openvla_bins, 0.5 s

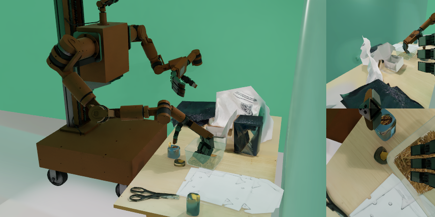R 103 206 1849, -69 71 11, -65 -68 35, 95, tips -130 -35 145, -201 -145 122, -177 -175 116, -151 -202 109. L 200 -159 2325, 89 44 -15, -18 1 -98, 121, tips -131 38 143, -217 178 106, -192 209 104, -162 233 93. Camera 915, 0 -94 -34

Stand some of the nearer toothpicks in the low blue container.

133 130 131 128 128 128 200 128 127 127 133 132 130 133 132 130 133 132 130 128 128 128 128 128 128 255 128 128 128 128 128 128 128 128 128 128 128 128
